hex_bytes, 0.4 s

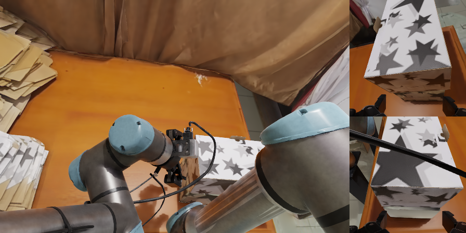R 539 667 360, -57 82 -2, -3 0 100, 87. L 190 667 341, 57 79 24, 3 27 -96, 87. Camera 855, 19 78 59, 97 -24 0

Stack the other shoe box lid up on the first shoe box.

8CA8045088008008000108C077150F800800800010
